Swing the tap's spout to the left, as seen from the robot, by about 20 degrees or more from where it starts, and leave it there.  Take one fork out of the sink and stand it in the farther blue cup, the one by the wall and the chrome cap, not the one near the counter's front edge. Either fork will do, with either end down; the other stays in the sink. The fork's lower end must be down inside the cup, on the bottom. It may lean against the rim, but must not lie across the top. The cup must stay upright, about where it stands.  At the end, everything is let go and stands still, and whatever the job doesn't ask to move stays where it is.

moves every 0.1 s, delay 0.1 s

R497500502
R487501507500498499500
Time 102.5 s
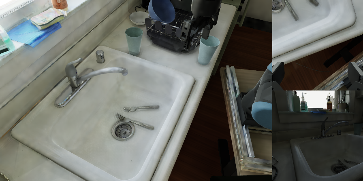C550 R550604389501600498577500563085

R472503515499496499500
R456506523499494498500
R443512529498493498500
R433520533498491497500
R427530535497490497500
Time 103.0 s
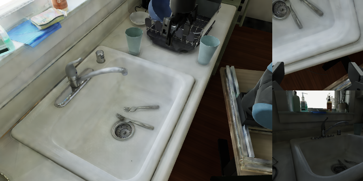C550 R534606398503600497572500569085

R423539535497490497500
R423549534497490497500
R425556531498490497500
R432561527498490497500
R440561522498491497500
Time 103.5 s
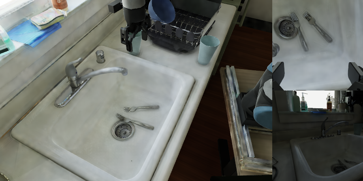C550 R497629415509599494560500580085

R452557517498493497500
R465546512498494498500
R479531507499496499500
R492515502
R498505500
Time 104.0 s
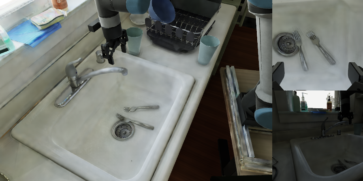C550 R482646421511599493553500585085

hold
hold
R501502499
R501502499
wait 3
R500499494
R499497489499501499500
R499496485
R499495485
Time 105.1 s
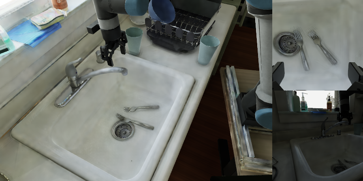C550 R482646418512599492553500585085

R500496484
R501497484
R502498484
R502497484
R501497483
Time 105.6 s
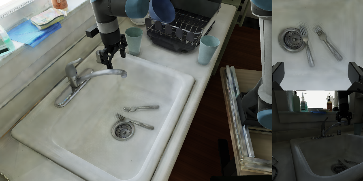C550 R482646411513599492553500585085

R501497483
R500498483
R499497484
R498497484
R498497484
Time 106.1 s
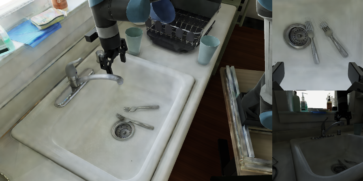C550 R482646404513599492553500585085

R499497483
R498497483
R499497489
R498497490
R497497490
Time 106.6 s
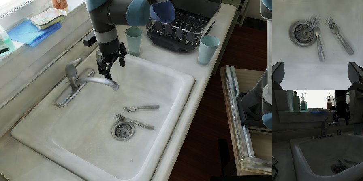C550 R482646398513599492553500585085

R497497490
R497498491
R497498491
R496498490
R497498493
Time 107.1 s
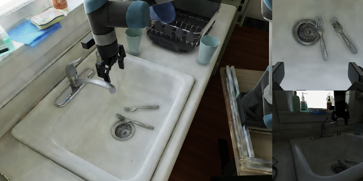C550 R480645393513599492553500585085

R499497495500500500489
R501494495500500500489
R507488502500500500460
R512482511500500501460
R510485511500500501460
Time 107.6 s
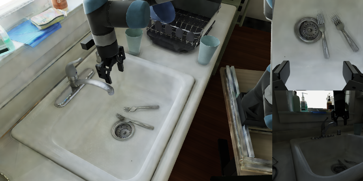C550 R482643393513599492553500585056

R505491506500501501475
R500497501500501500491
R500497501
R500498500
hold
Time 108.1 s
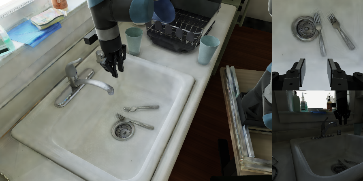C550 R484641395513599492553500585031

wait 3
R499508503500498500500
R499531510501492498500
R501565519501484496500
R507596526500477493500
R516616529499473491500
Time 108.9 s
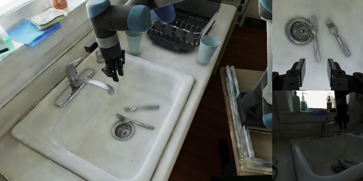C550 R484659400517598495539498592031

R527624528498470490500
R536620523498470490500
R540606518497473490500
R537584512497478491500
R527554507497486494500
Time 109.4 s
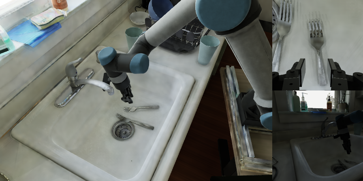C550 R498708410532595503497498600031

R514526502498493497500
R505508500
R502503500
R502503500
R502503500
R501502500
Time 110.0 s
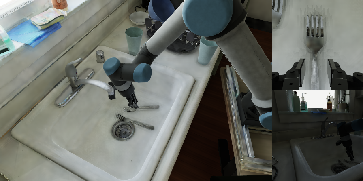C550 R501714410534594503491500600031

hold
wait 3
R502506500
R507517499
R510522499
R507515499
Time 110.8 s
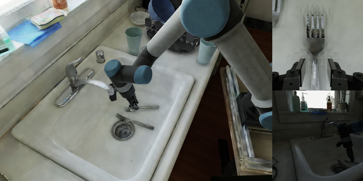C550 R503719410534594503491500600031

R503505500
hold
hold
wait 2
R500500499500501500469
R500500499500501500469
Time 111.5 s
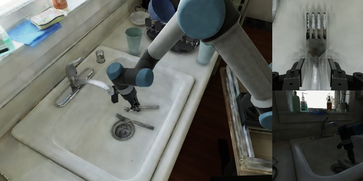C550 R504720410534594503491500600028

R500500500500501500473
R500500500500500500488
R500500500500500500489
R500500500500500500489
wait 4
R500481500501502503490
R499463501502504505490
R499444502503507509490
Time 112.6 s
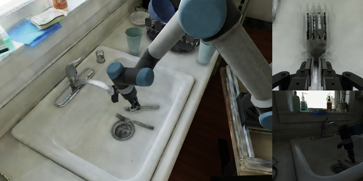C550 R504715410532595503494499600011

R498440504504509511490
R498435504505512515490
R497433505506513516490
R497431505506514517490
R497431507507514517490
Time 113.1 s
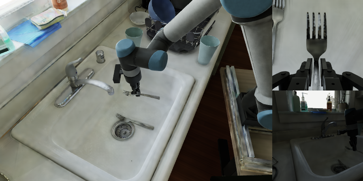C550 R503687412512599507512492599011

R497433511506514518490
R498435515506514518490
R498438522506514517490
R498440526507514517490
R498442532507514517490
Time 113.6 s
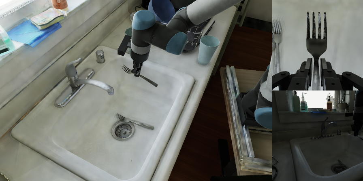C550 R502659419489598517536489593011

R498443534506514518490
R498444536506514518490
R498444536506514518490
R498444536507514517490
R498444536507514517490
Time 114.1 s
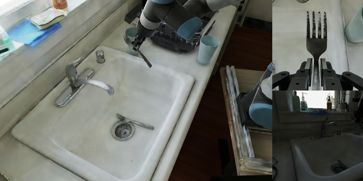C550 R502634435468590531558493581011

R498443536507514518490
R498443537506514518490
R499462524504509512490
R499481511502504505490
R500496500
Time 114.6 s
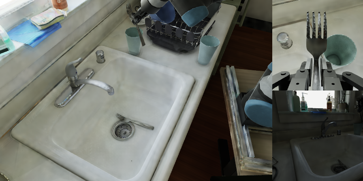C550 R501616448457579543571500570011

R499496500
R499497500
R500497500
R500498500
hold
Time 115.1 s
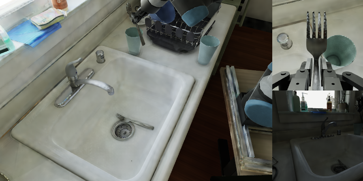C550 R501615448457579544571500570011

hold
hold
R497499508501500502490
R491498527505500506490
R486497550509499510490
R486497564512499513490
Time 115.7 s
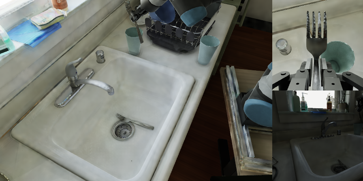C550 R499615455452574548571501570011

R491497563512499512490
R496499545509500508490
R498500523505500503490
R499501506
hold
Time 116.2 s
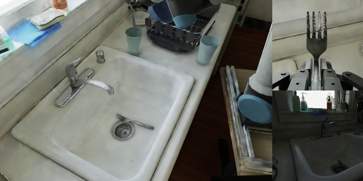C550 R496614473444561556571500571011

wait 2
R499511501
R497535503
R497563504
R499582501
R503579497
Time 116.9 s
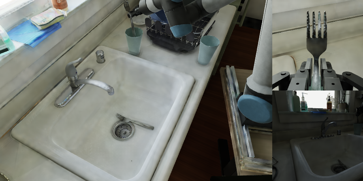C550 R495631474444561556571500571011

R504558495
R503528497
R502508499
R501502499
hold
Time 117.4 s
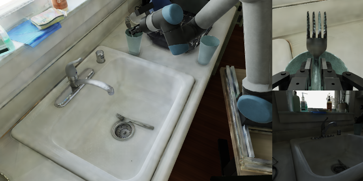C550 R496645473444561556570500571011

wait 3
R500501500500500500514
R500500500500500500509
R500500500500500500509
hold
hold
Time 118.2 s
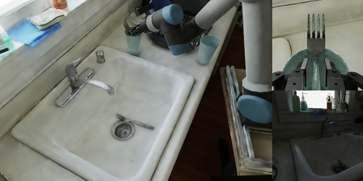C550 R496645473444562556570500571020

hold
hold
hold
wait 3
R501499499500500500509
R501499499500500500509
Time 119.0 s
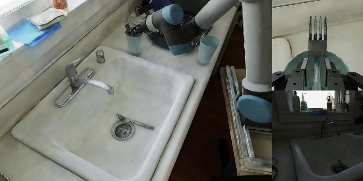C550 R496645473444562556570500571022

R505495496500500500510
R507492493
R517482484500500500511
R523475477500500500510
R531466469500500500508
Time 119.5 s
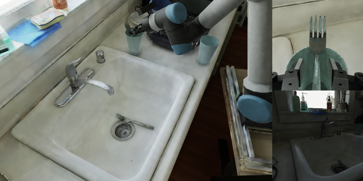C550 R501640468444562556571500571041

R534463467
R523474478
R510488491
hold
hold
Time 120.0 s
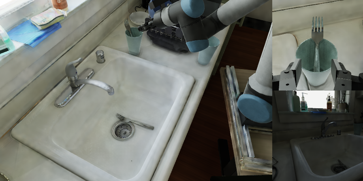C550 R510631460444561556571500571041

hold
hold
hold
hold
hold
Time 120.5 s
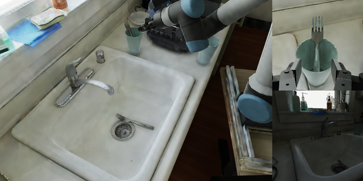C550 R510631460444562556571500571041

hold
hold
hold
hold
hold
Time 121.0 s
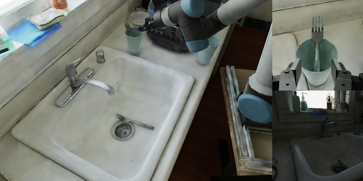C550 R510631460444562556570500571041

done
